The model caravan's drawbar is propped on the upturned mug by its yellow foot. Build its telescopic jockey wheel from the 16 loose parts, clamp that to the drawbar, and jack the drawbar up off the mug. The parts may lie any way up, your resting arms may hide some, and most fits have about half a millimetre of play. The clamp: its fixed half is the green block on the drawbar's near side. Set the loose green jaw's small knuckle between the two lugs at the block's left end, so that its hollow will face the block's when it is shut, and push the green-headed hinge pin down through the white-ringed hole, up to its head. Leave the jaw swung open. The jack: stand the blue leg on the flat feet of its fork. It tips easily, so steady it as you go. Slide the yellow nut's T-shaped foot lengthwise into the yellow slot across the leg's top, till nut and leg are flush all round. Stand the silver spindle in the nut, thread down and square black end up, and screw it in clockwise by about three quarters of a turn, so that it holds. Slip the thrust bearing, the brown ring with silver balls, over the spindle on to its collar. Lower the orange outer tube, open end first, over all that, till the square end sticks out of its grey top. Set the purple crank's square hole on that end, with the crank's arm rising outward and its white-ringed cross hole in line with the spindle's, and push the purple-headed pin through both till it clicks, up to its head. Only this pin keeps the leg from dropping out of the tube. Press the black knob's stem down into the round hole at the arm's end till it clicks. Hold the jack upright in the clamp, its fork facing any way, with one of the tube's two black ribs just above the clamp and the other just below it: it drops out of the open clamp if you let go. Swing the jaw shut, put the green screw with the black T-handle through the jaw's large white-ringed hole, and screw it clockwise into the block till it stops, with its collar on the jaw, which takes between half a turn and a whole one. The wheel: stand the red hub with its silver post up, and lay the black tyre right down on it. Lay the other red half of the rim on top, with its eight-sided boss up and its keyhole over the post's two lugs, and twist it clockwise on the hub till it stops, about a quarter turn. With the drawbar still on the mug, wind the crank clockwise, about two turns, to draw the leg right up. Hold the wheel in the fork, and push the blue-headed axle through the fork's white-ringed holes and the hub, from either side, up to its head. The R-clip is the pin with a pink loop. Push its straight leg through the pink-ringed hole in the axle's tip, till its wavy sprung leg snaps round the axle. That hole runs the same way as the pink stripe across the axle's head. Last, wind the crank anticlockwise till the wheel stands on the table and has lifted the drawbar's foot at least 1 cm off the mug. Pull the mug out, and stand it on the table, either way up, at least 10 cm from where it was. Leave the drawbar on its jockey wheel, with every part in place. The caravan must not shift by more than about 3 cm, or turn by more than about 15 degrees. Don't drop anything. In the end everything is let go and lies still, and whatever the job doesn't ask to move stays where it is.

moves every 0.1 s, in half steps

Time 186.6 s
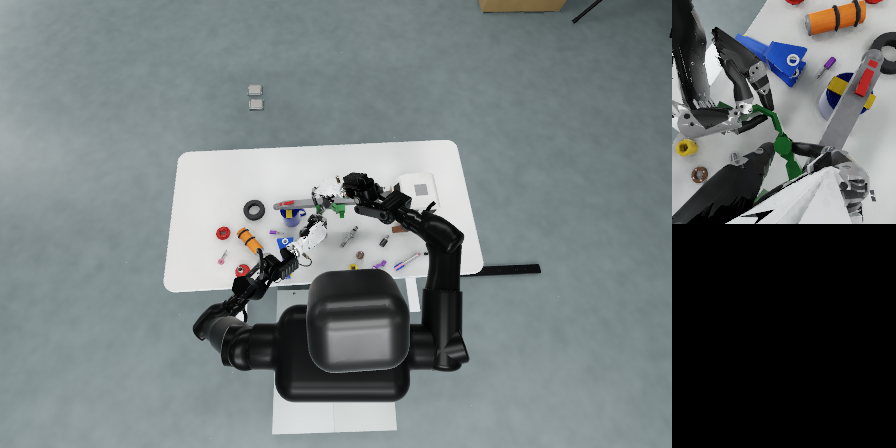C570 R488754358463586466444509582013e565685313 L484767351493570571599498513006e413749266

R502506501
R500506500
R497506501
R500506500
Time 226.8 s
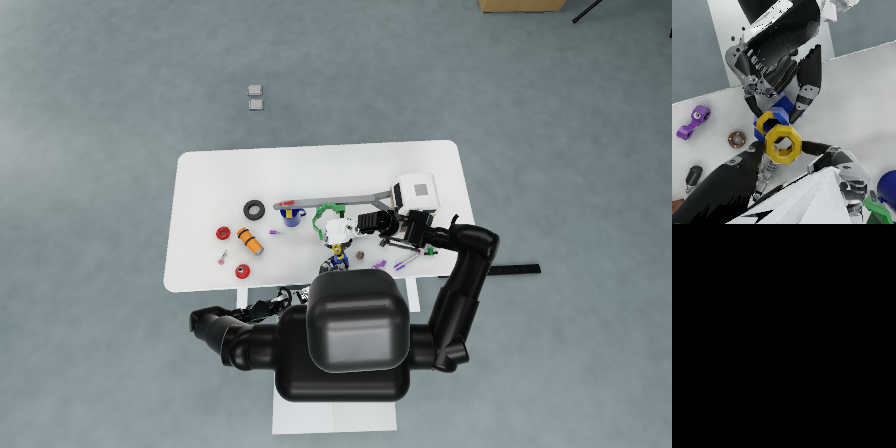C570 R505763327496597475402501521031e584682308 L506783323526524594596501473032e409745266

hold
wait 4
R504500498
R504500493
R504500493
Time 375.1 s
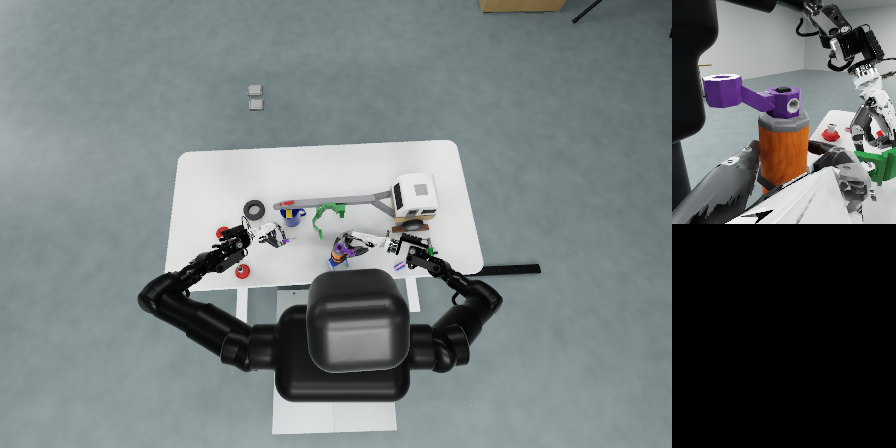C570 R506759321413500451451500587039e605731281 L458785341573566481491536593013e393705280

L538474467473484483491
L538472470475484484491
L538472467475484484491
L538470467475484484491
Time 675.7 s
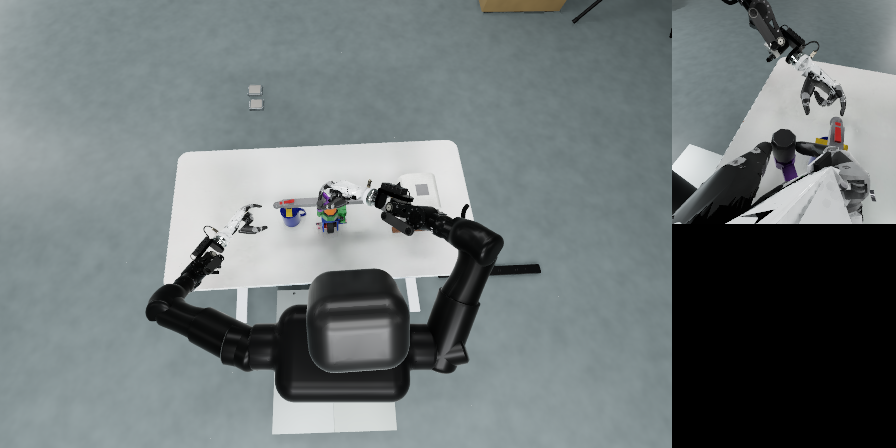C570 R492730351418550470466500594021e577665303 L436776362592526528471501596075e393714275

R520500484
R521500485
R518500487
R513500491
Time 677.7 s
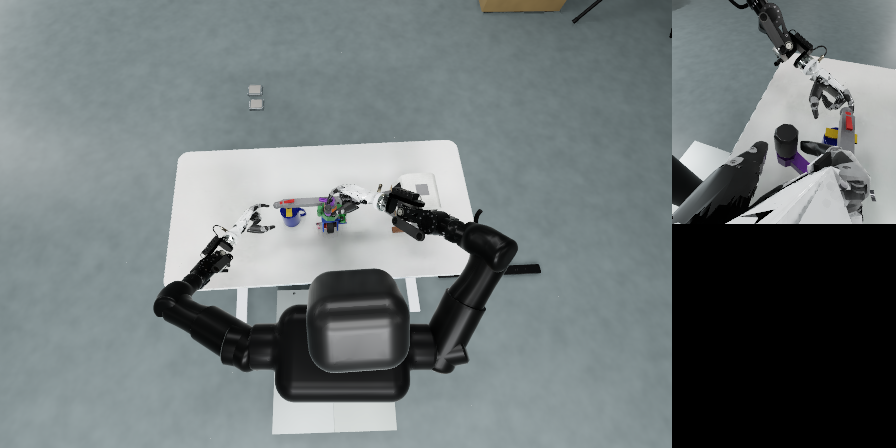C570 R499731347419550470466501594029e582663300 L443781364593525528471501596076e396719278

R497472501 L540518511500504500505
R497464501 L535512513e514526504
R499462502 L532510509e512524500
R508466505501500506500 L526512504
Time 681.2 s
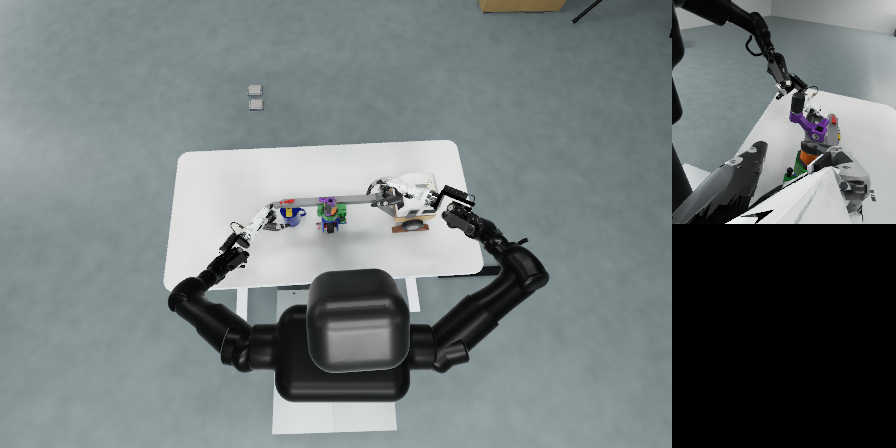C570 R528723352409527470467492594030e607679290 L456785368593525527472501596069e401726282

L502500501500500500460
L500500500500500500460
L500498500500500500460
L500498500500500500460
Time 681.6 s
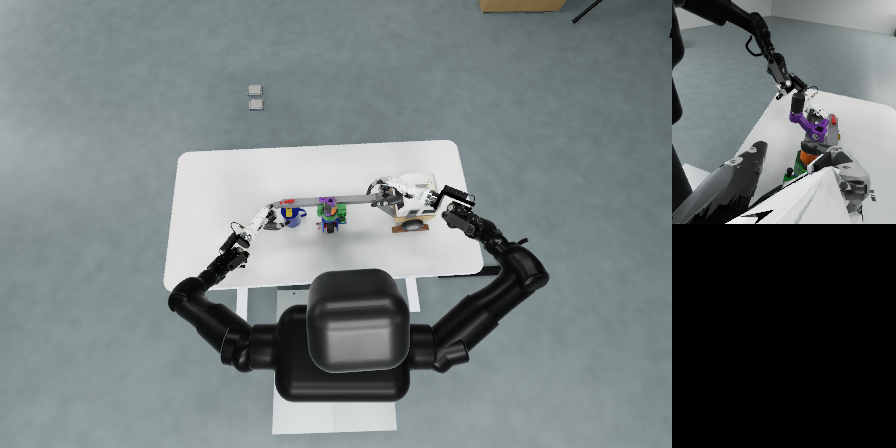C570 R528723352409527470467492594030e607679290 L456785368593525527472501596060e401726282

L500500500500500500460
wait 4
L495494497
L490490494
L480492487
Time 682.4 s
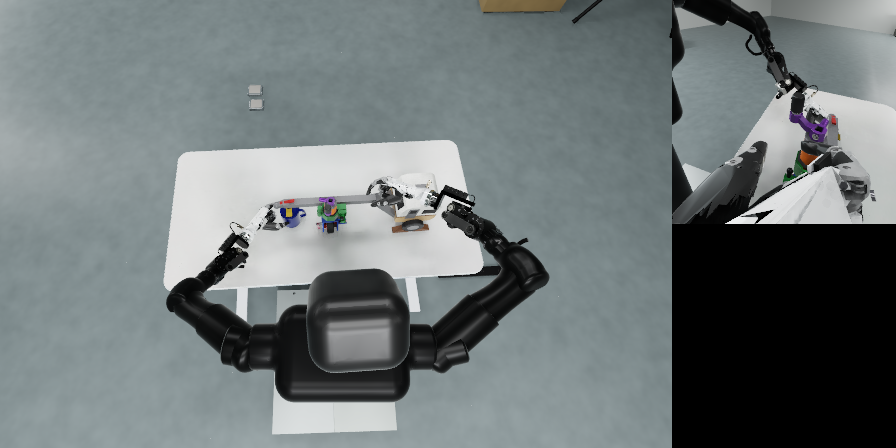C570 R528723352408527470467492594030e607679290 L455784367593525527472501596060e400725281

L471498482
L468500480
L468498480
L456498472
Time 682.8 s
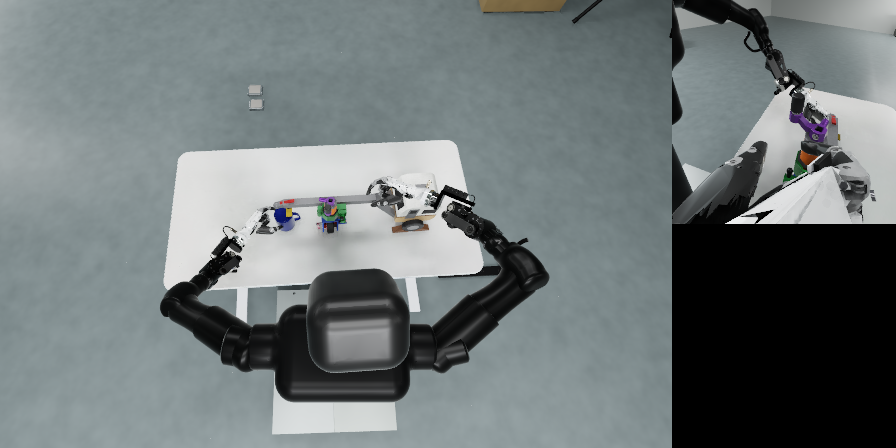C570 R528723352408527470467492594030e607679290 L449784363593525526473501596060e397723278

L444498465
L438500463
L439500461
L460502477
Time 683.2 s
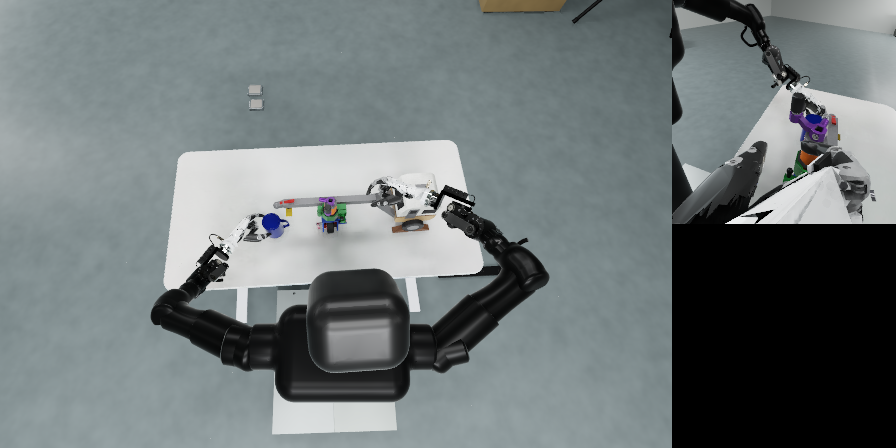C570 R528723352408527470467492594030e607679290 L438784356593525526473501596060e393720272

L465502480e491500473
L466498478e491502470
L461502475
L476502482
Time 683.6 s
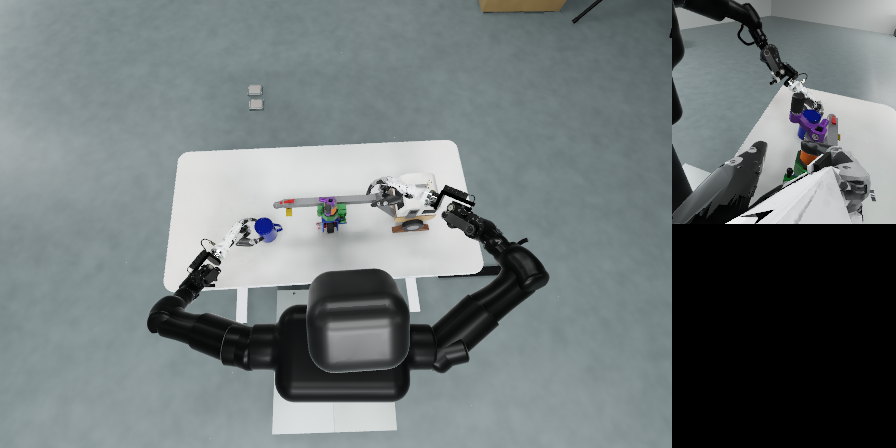C570 R528723352408527470467492594030e607679290 L433784352593525526472501596060e392720268

L481500488
L480498490
L484498492
L485498493e497508482
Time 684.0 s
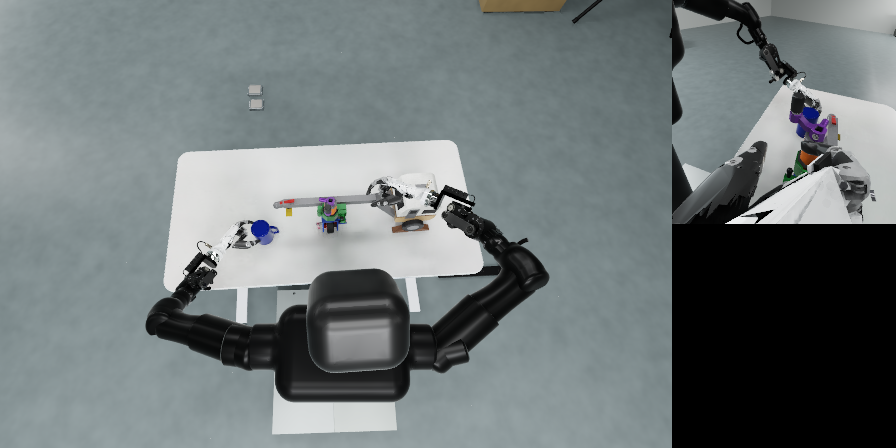C570 R528723352408527470467492594030e607679290 L430784350593526526472501596060e391719267

L485498493e498510480
L483506489
L492504490
L498500496
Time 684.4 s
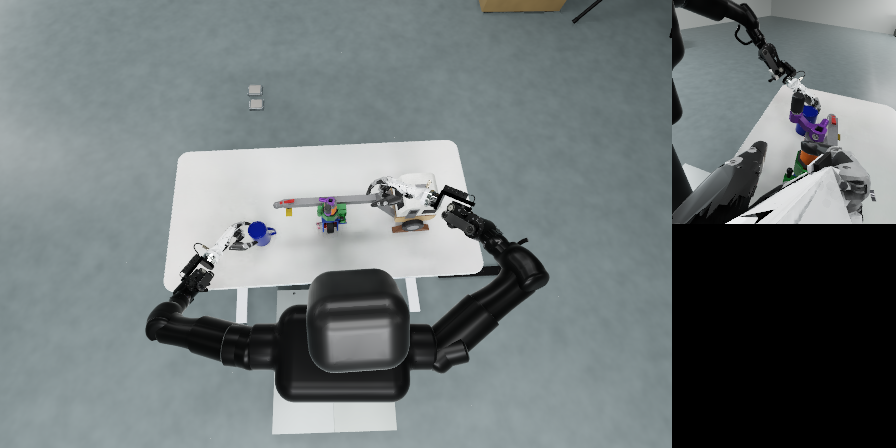C570 R528723352408527470467492594030e607679290 L427784349593526527472501596060e391720264

L500502500
L500504500
L500504500e503516488
Le501514487
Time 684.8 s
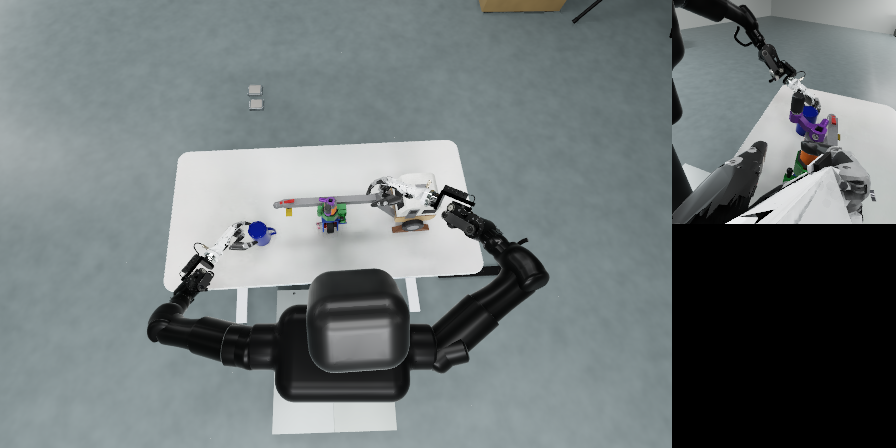C570 R528723352408527470467492594030e607679290 L427784349593526526472500596060e392722264

L499504497
hold
hold
hold
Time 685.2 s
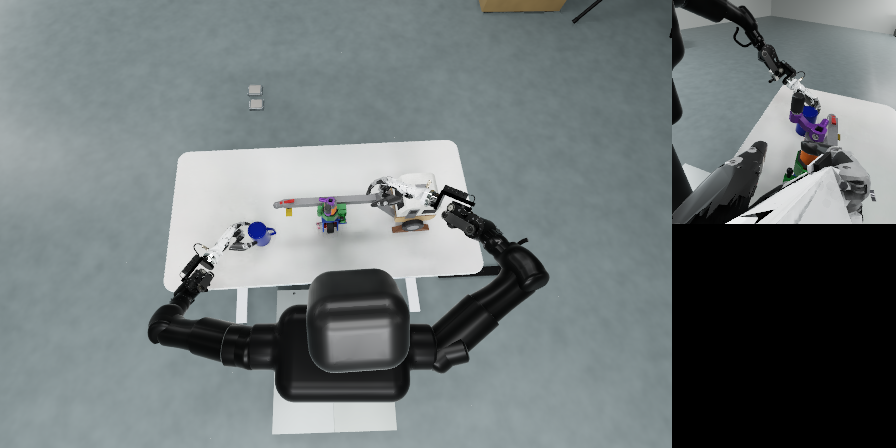C570 R528723352408527470467492594030e607679290 L427785349593525527472501596060e392722263

L500500500500500500524
L500500500500500500524
L500500500500500500520
L500500500500500500505
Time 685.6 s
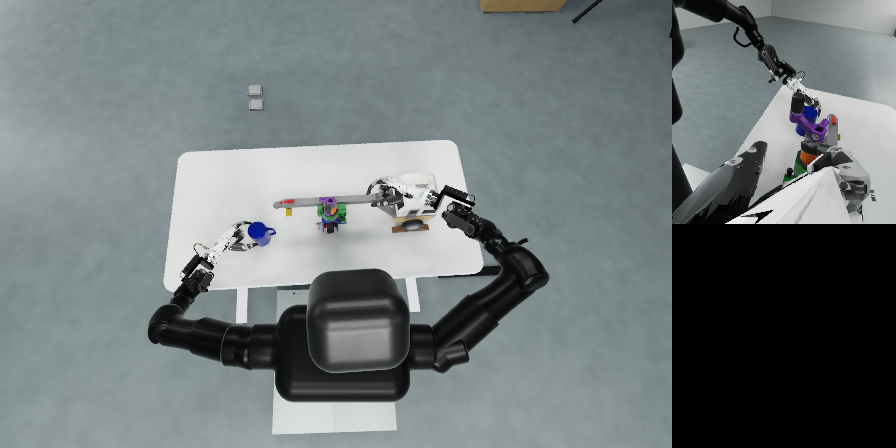C570 R528723352408527470467491594030e607679290 L427785349593525527472501596075e392722263

hold
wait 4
L497492498
L492486497
L487482499
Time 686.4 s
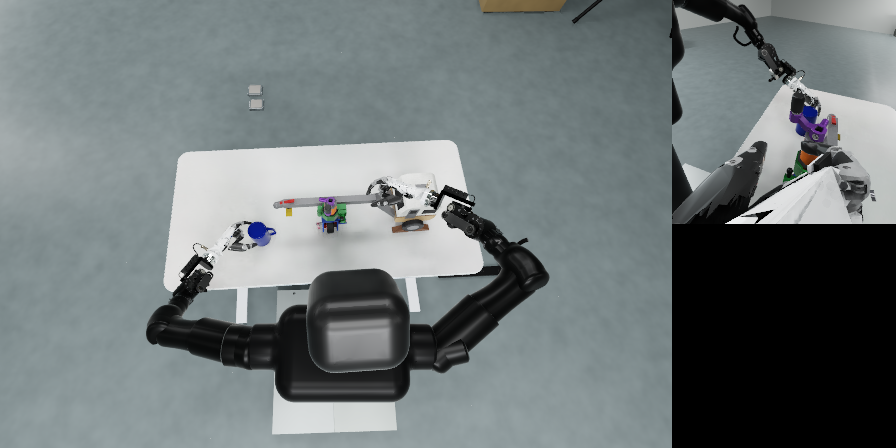C570 R528723352408527470467491594030e607679290 L427783348593525526472501596075e391721262

L487480499
L488480497
L486480496e495494482
L479472496e492488479
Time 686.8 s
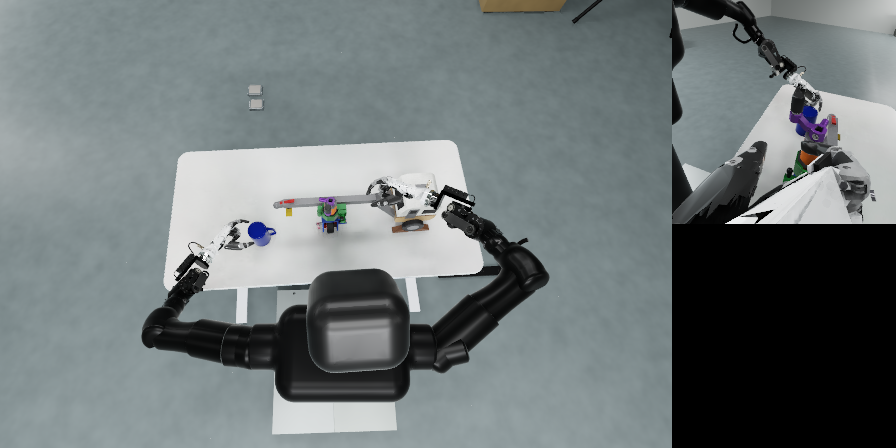C570 R528723352408527470467491594030e607679290 L425779348593525526473500596075e390719261

L475466491
L472462492
L471458493
L472458492
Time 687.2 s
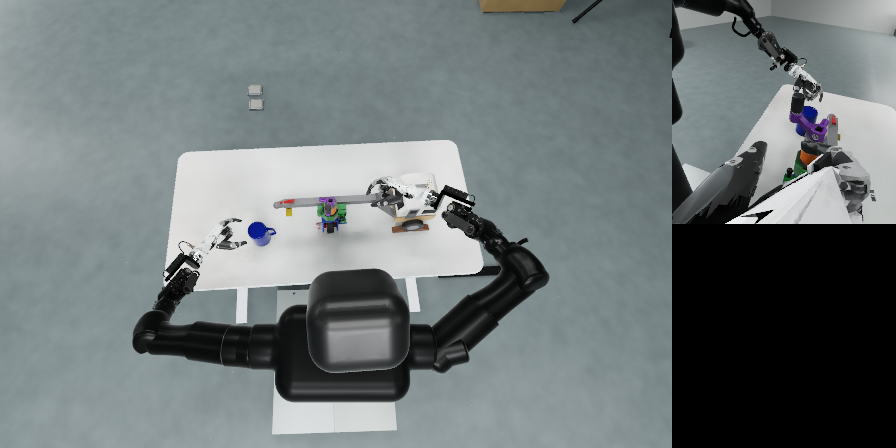C570 R528723352408527470467491594030e607679290 L419771347593525527472501596075e388713258

L472456492
L482474495
L493490500e499498490
Le500506493
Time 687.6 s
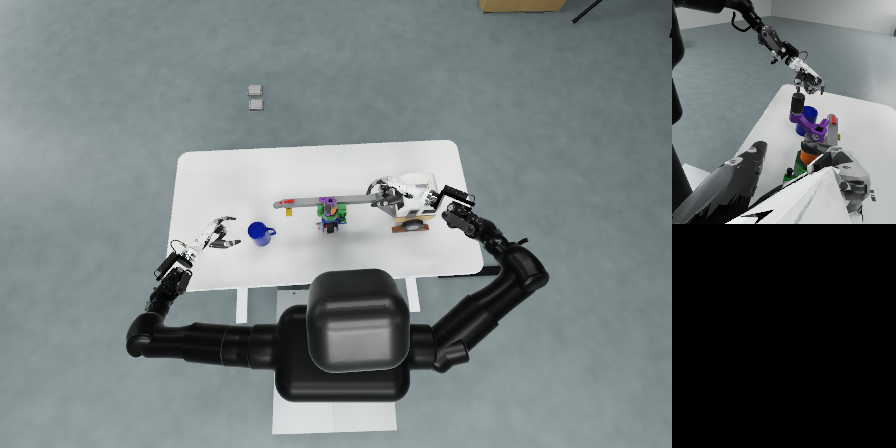C570 R528723352408527470467491594030e607679290 L417767346593526527472500596075e387709256

hold
hold
hold
hold
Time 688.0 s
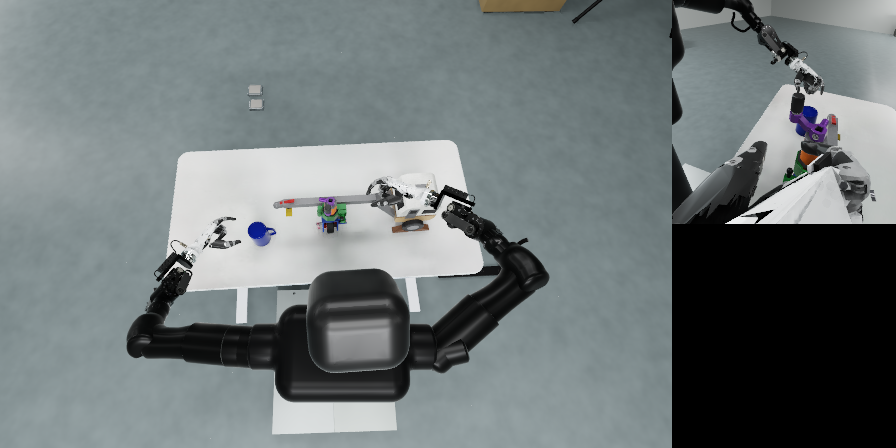C570 R528723352408527470467491594031e607679290 L417767346593525527472501596075e387710256

hold
hold
hold
hold
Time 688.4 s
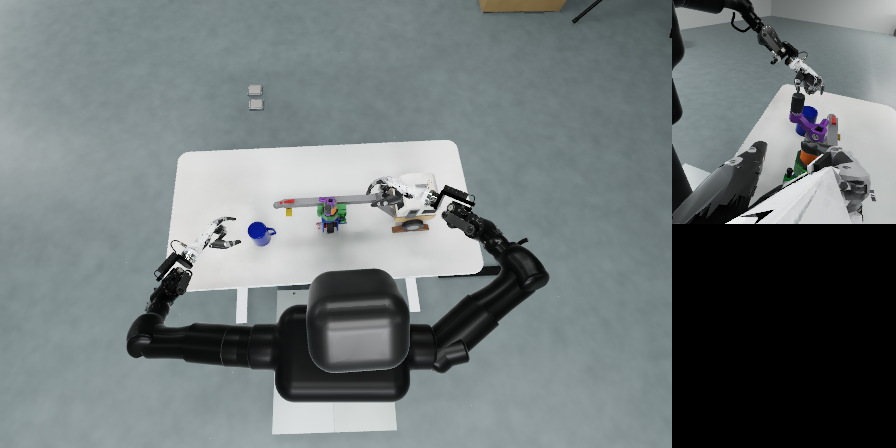C570 R528723352408527470467491594031e607679290 L417767346593525527472501596075e387710256

hold
hold
hold
hold
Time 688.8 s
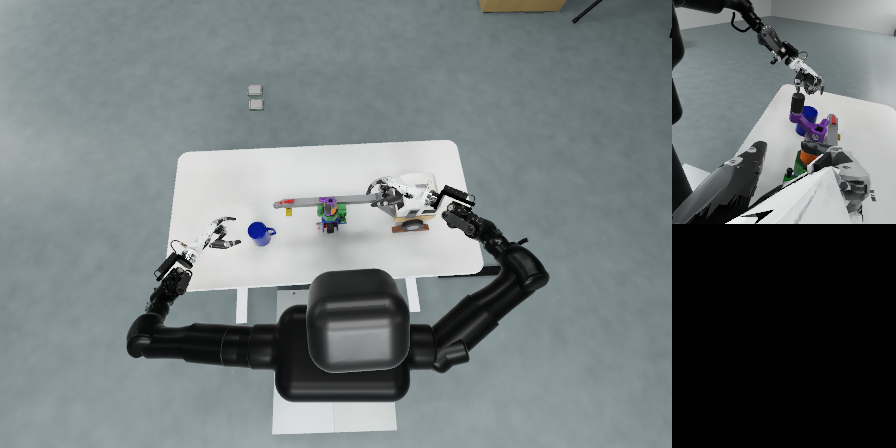C570 R528723352408527470467491594031e607679290 L417767346593525527472501596075e387710256

hold
hold
hold
hold
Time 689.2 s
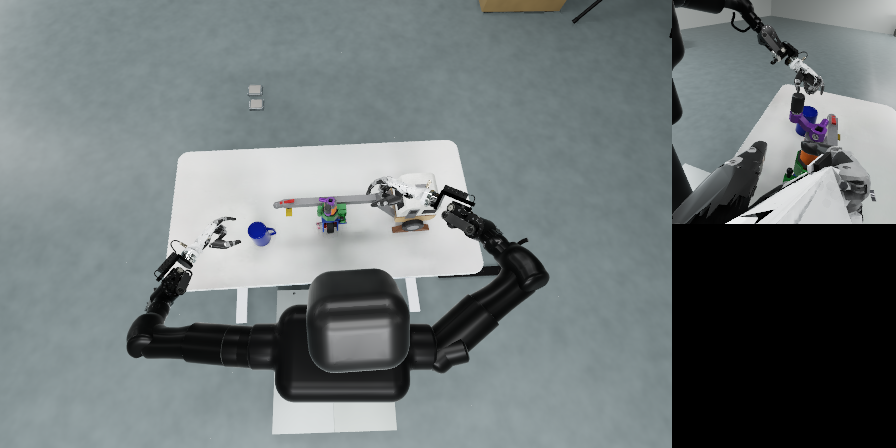C570 R528723352408527470467491594031e607679290 L417767346593525527472501596075e387710256

done
